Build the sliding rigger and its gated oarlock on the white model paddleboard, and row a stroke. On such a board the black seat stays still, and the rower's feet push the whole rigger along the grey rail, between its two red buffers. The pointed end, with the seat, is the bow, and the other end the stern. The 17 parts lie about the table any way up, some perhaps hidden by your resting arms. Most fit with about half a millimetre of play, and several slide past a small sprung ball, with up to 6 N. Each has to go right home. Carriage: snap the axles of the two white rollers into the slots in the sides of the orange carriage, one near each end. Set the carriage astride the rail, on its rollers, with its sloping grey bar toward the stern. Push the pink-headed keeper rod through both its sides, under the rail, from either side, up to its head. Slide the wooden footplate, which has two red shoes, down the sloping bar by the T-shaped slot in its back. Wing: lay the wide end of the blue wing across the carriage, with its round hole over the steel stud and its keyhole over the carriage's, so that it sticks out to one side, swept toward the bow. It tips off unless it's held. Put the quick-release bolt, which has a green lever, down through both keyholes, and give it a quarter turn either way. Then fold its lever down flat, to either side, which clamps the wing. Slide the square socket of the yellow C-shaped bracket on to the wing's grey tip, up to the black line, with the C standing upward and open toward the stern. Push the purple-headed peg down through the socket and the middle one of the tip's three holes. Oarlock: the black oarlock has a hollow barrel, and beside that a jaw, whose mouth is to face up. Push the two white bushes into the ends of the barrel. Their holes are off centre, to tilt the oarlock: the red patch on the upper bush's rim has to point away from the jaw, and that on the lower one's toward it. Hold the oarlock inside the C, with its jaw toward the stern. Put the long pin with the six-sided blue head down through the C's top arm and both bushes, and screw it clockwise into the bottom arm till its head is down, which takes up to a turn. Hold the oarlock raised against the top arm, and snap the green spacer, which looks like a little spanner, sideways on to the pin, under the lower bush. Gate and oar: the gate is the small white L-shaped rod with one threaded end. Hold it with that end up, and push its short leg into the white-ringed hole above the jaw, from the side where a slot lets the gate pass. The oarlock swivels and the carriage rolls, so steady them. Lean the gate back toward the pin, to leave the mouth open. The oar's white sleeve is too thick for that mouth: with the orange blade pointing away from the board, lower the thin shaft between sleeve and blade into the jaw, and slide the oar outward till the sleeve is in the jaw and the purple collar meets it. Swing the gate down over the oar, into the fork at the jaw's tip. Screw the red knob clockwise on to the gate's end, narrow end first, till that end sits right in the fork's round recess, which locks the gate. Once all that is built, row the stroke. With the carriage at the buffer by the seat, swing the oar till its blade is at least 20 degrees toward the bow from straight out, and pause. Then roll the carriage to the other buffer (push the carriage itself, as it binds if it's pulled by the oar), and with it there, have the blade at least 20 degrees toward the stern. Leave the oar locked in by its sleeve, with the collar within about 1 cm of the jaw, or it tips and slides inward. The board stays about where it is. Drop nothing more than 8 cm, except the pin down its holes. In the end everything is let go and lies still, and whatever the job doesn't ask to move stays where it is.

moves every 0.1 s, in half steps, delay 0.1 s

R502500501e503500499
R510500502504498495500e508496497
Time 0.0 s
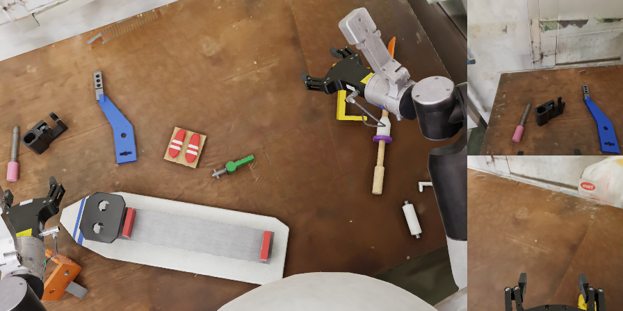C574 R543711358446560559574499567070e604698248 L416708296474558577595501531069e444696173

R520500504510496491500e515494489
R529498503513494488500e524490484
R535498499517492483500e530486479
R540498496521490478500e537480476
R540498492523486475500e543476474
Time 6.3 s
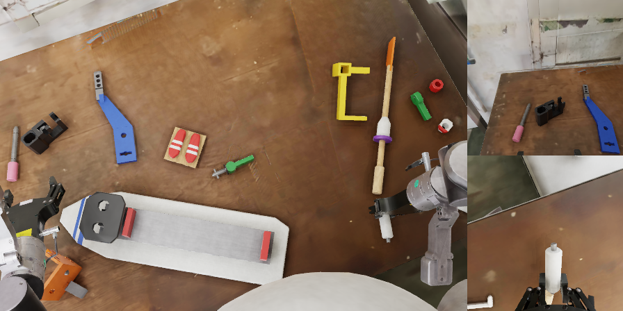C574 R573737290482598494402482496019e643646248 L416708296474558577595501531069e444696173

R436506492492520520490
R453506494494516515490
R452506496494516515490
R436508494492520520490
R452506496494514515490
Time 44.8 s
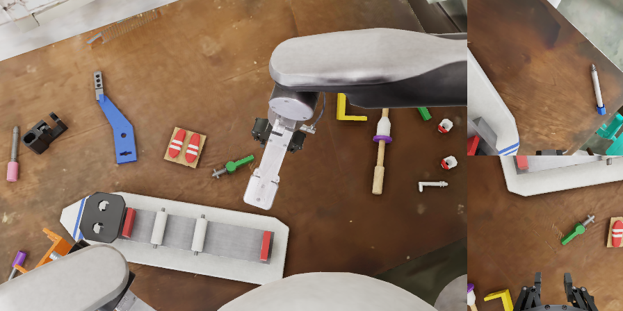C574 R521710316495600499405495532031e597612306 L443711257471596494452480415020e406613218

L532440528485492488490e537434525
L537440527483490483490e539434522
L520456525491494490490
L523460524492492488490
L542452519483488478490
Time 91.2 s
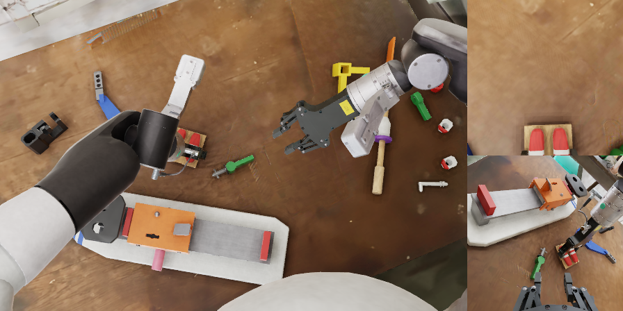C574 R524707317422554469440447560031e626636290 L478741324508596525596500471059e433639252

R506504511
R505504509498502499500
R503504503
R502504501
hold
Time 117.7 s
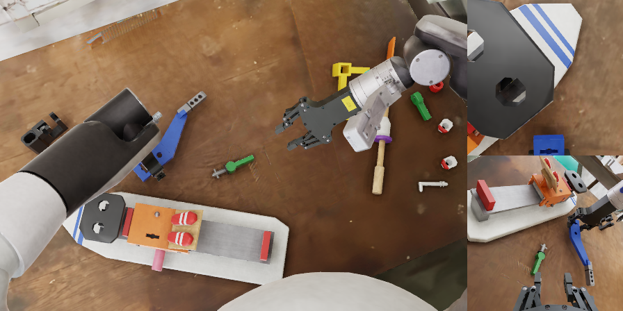C574 R525708319422554469440448561031e626636290 L462738314500600501434499575040e436628255

L504514500
L502514501e494520498
L502514501500502500490e493524497
L503514497
L502514501
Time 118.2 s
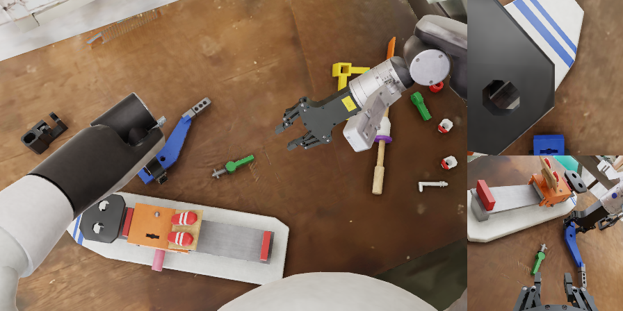C574 R525708319422554469440448561031e626636290 L462741314499600500436500577040e437632255

L499508502
hold
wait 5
L499502502
L499502502500502500490
L500504500
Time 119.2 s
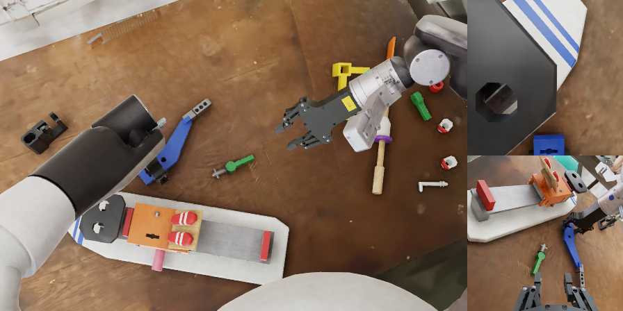C574 R525708319422554469440448561031e626636290 L462743314500600500436500577040e437633255

L503504499
L502506501
L500506500e495514496
Le493512495
L503502497
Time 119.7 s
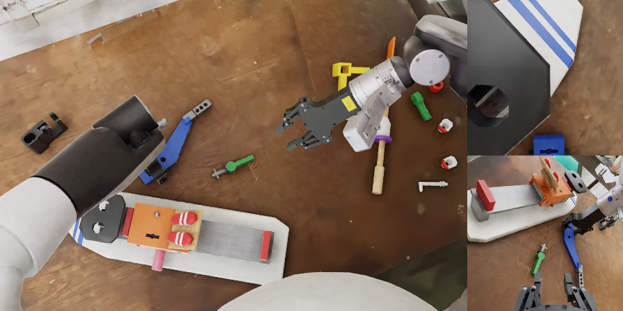C574 R525708319422554469440448561031e626636290 L462744314499600500437500578040e437634255

hold
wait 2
R492508499498504493500 L500500500499500497514
R484518498498510484500 L500500500499500497509
R475522492498512478500 L498500499500500500507
R471526491497514475500
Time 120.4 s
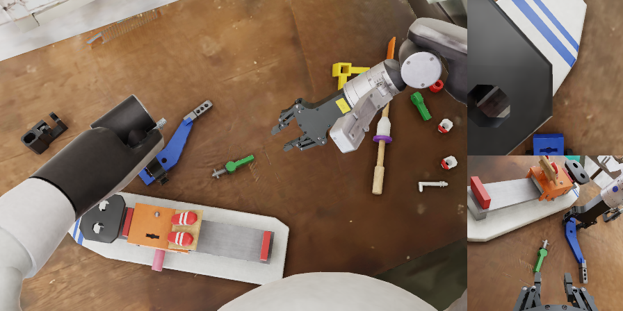C574 R523712320426562474440456566031e624636292 L463744314501600500437501577048e436634255

R468528489497514475500 L498488499
R468528489496514473500 L498474499
R465526491496516473500 L495458502
R466526489498514473500 L490450503
R468526489497514475500 L469446507501504503500
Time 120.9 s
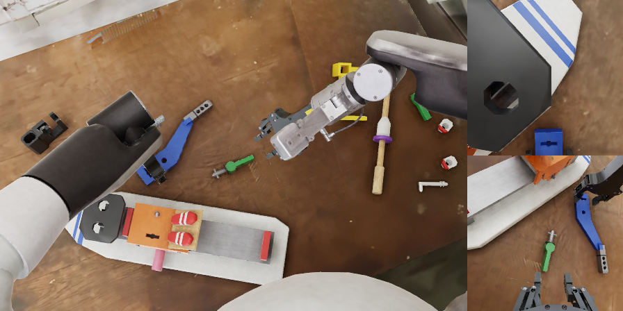C574 R515721318441579482442474577031e619635297 L462737314501600499437501578048e435630254

R469524492496514477500 L453446509502506505500
R477518493498508484500 L458460509
R479514494499506487500 L457464507501504503500
R480518496498510482500 L447460505501506503500
R477518498498510482500 L440456511502506505500
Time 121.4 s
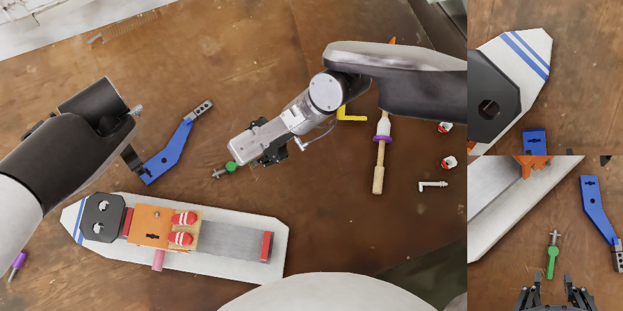C574 R510727317455588485447487584031e609635304 L451726316498600500441499581048e432622251

R475518499498510482500 L444456510502506505500
R479516498498510484500 L449460510502504505500e481484484
R480514496499508487500 L454464508503504503500e479492483
R486514499500506489500 L468474505
R490508498 L481484503
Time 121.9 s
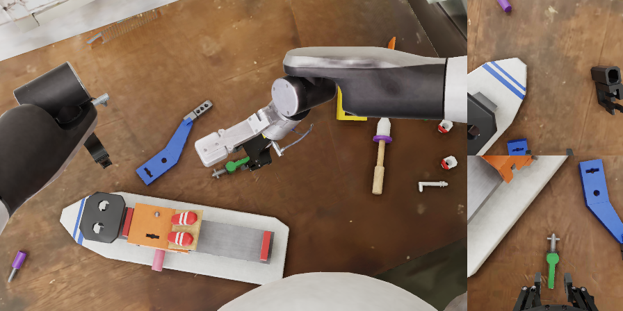C574 R506731316466593487453495588031e599636308 L440718317495600501445496583048e428617248

R494506500500504496500 L481486503501500503500
R495506502498504493500 L480484503
R491506501498502495500 L479484505501502503500
R494504500500504496500 L483488504
R496504499 L486488503e493502495
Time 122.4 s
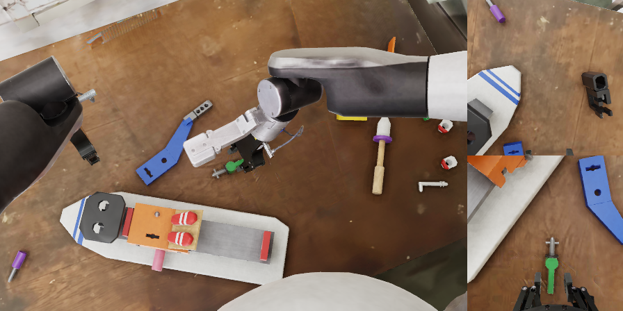C574 R504732316471595487456498590031e595636310 L436715318494600502446495584048e427616247

R494504498499502497500 L486488503e491502494
R496504499500502496500 L489492500500500500500
R496504500 L489494500
R496502500499502497500 L490494503
L493494502
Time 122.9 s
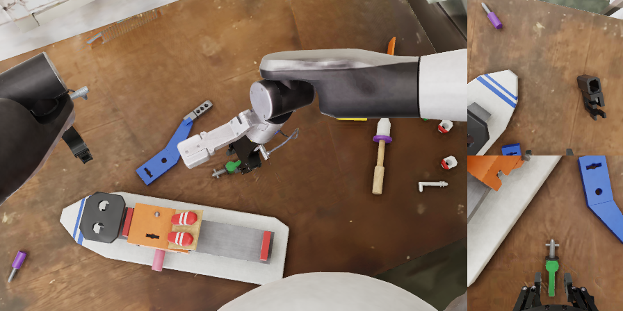C574 R503733316473595488457500590031e592637311 L433713318493600502446495584048e427615246

L496496500
hold
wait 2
R498512499
R494520498
R493526495
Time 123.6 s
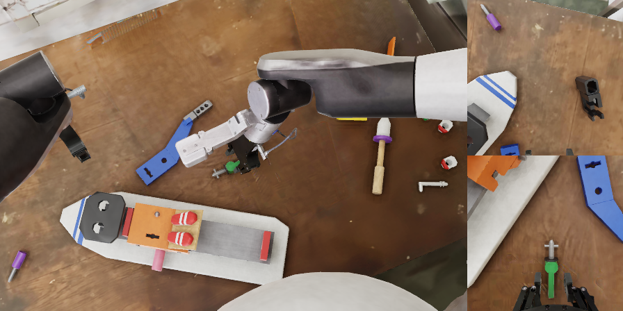C574 R503735316473596487458500591031e591638311 L432712318493600502446495584048e427615246

R493528495
R495522496
R497516497
R496514499
R496516499
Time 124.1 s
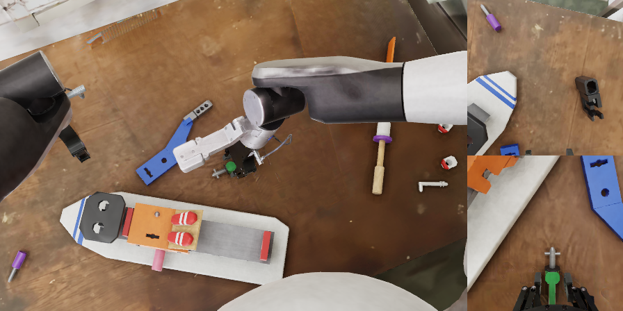C574 R501740315473596487458500591031e589640311 L432712318493600502446495584048e427615246

R498512499
R498510499
R496512499
R496512499
R498508499500500500491
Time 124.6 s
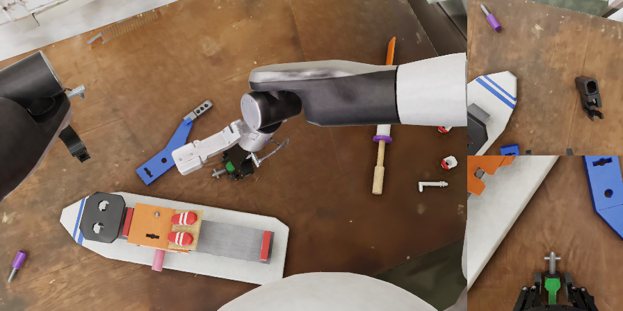C574 R500743314473596487457500591031e587642312 L432712318493600502446495584048e427615246

R500504500502500501491
R500502500502500501472
R501502498500500500476
R503502499500500500480
R502502501500500500480
